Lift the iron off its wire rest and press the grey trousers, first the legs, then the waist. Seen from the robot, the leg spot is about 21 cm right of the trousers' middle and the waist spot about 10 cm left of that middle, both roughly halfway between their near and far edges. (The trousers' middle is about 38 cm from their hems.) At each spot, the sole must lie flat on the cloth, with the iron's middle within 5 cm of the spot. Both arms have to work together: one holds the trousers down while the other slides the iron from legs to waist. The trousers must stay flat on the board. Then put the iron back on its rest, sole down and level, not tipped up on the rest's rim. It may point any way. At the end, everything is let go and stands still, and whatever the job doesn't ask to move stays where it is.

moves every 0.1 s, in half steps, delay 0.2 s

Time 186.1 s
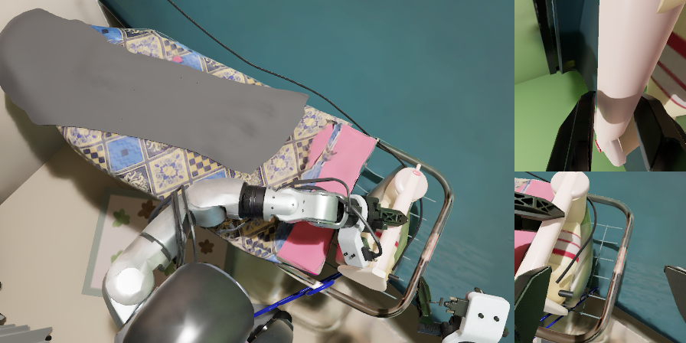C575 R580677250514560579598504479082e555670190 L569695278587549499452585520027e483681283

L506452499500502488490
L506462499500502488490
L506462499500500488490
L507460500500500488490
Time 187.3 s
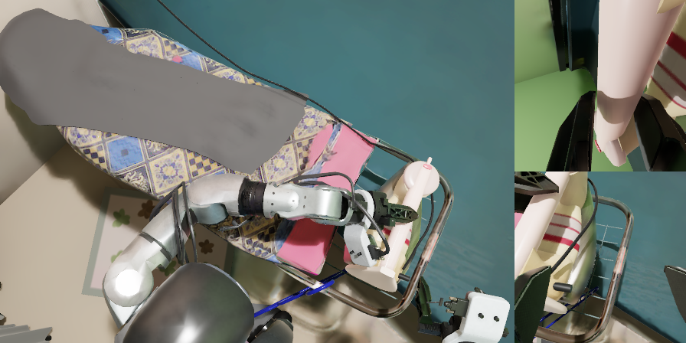C575 R580677250514560579598504479082e555671190 L570685278590545498457588520027e484677283

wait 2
R495506512500498500500 L488500507500496500490
R489510525500494500500 L477498516500490500490
R479520544502490499460 L457498529498482501490
R472528555500488500460 L444500539499476503490
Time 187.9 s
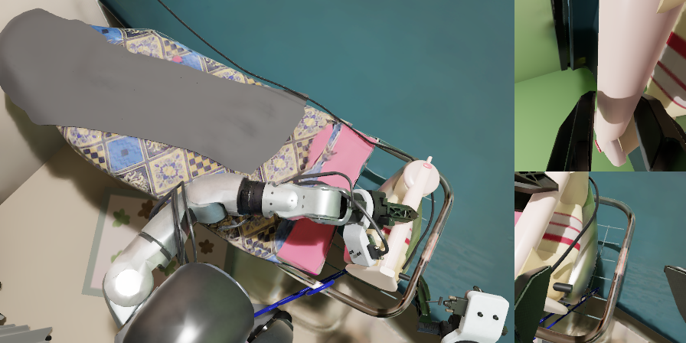C575 R580677251513560579598505480082e555671191 L569684278590544499457588520027e482678284

R466530561500486500460 L435498544501474502490
R466532561499486498460 L436494541502476499490
R461534561500484500464e501514530 L434494542502476499490
R461530561501484497482e500512528 L435496544500476500490
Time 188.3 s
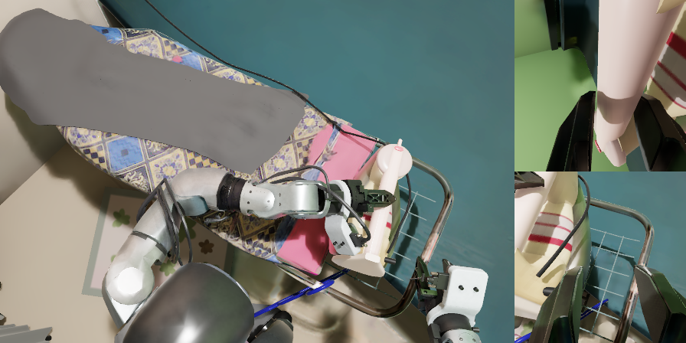C575 R575681261507558581599505488027e556675197 L559684286589545511454588513027e475681287

R458526563502482499500 L434496542500476500490
R458524563503484498500 L434496545500476500490
R457526562503484498500 L434496545502478499490
R456524560503486498500 L434498545502478499490
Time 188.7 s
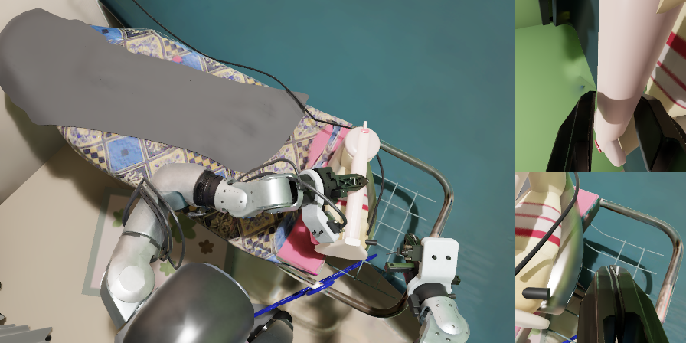C575 R568687272499558581600505497000e556678203 L548684293586545523452588506027e466683290

R459522558502486496500 L434498545502480499490
R459522558502486496500e496506533 L433500543500482500490
R458522556504486495500e495506531 L432500546500482500490
R448522558503484498500 L433502543500482500490e447512491
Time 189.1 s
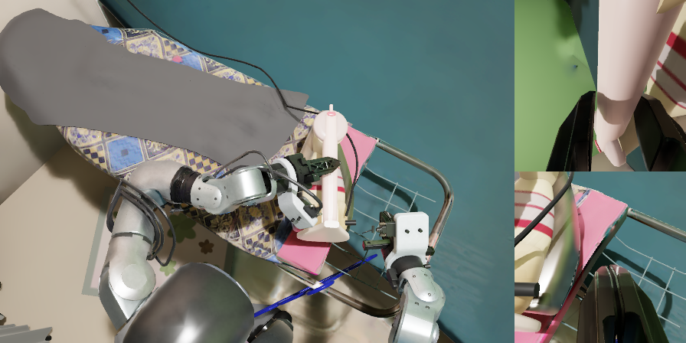C575 R559693283491557582600505508000e554682211 L534683302582544535452588501027e455684291

R441520557504482500500 L434504542500484500490e446512490
R447518556505484497500 L433502543502486499490
R450520554504486495500 L431498549503486501490
R448518553506486494500 L434500545502488499490
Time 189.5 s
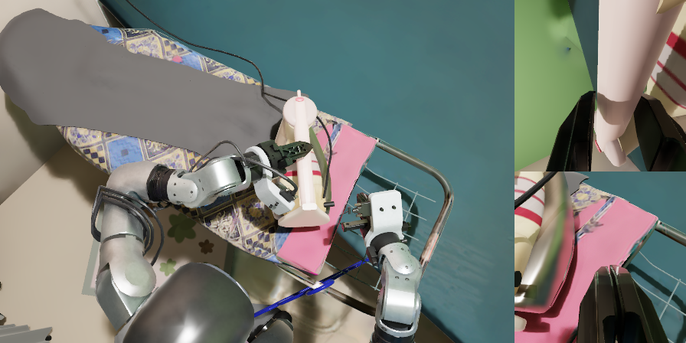C575 R551697291483556581598506517000e553684216 L524684309579545542452588495027e447684290

R445516552506486494500 L436502541500490500490
R443516553507486496500 L433504543500488500490
R442514552505486497500 L433502543500490500490
R441514550505486497500 L431504549500488500490
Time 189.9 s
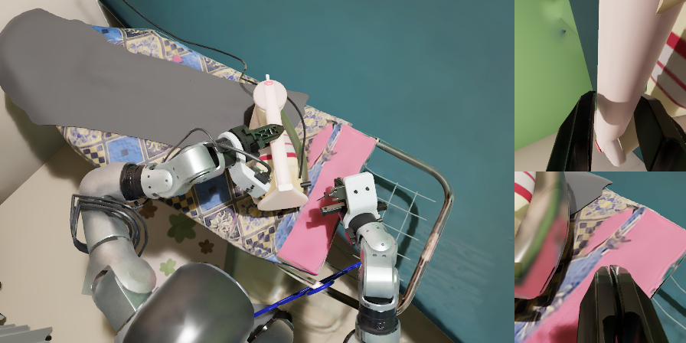C575 R540703301475555580596506526000e549687223 L511684317575545548453588492027e434682286

R437512548506484494500 L429504550500490500490
R439512547506484494500 L428504548500492500490
R436512546507484496500 L428502548500492500490
R434512545507484496500 L428500548502492499490
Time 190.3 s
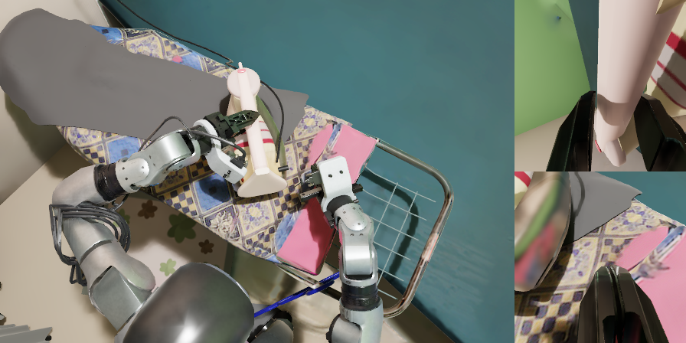C575 R531707307469554578594506533000e544688229 L501685323573545552453588489027e426680282

R430512543507484496500 L428500548502494499490
R433510541507484496500 L427506546
R432510539507484496500 L441518538
R434510538507484496500 L458526527500496500490
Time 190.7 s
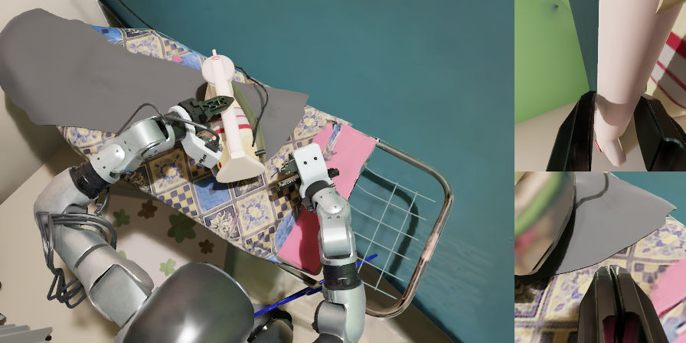C575 R520711314463553577591505540000e539688235 L489686331571544554454588488027e421678278

R455502526504490495500 L474526515
R464508521504490495500 L482536508
R471516517505492497500 L487540505
R473512513505492497500 L490536503
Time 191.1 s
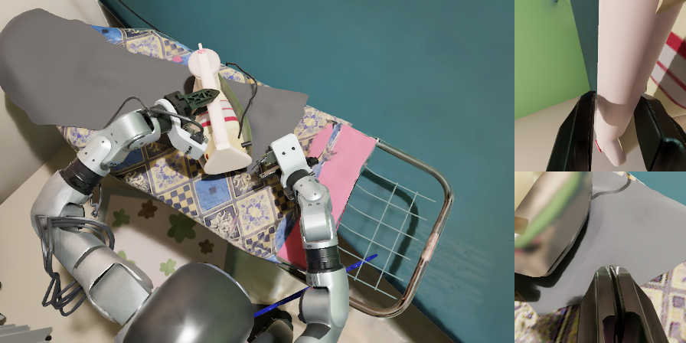C575 R511714319459552575589504546000e533688240 L483689335571543555455589489027e420679276

R484510509507494496500 L489538502494498506490
R487510505505496497500 L489534502496498505490
R485512506505496497500 L489530502496498505490
R484508505503496498500 L489528502496498505490
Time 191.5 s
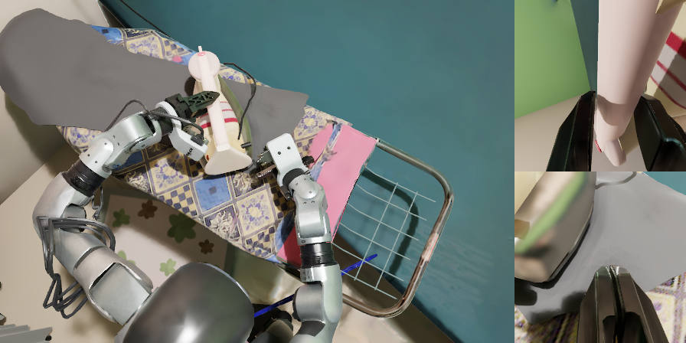C575 R509719321458552575588504547000e530688241 L483692335572542556456589490027e420681276

R489504504505494497500 L489526502496498505490
R488506503502494496500 L489524502496498505490
R487510501 L488524500496498505490
R488512500 L488524500494498506490
